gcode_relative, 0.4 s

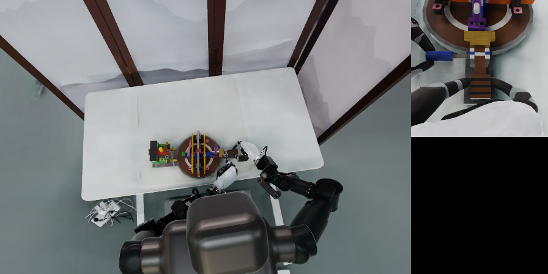R 410 -132 43, 4 73 -68, 100 -3 2, 23, tips -30 132 183, -35 171 192, -34 130 137, -57 133 135, -75 133 133. L 344 -94 38, 70 1 -72, 1 -100 0, 13, tips 46 133 179, 52 163 188, 48 129 136, 70 130 131, 89 132 128. Camera 40 19 1244, 36 -2 -93, -8 -100 -2

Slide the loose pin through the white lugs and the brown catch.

T1 G91 G1 X0.0 Y0.0 Z0.0 A0.0 B0.0 C0.0 S0.0
T2 G91 G1 X1.3 Y0.0 Z0.0 A0.0 B0.0 C0.0 S0.0
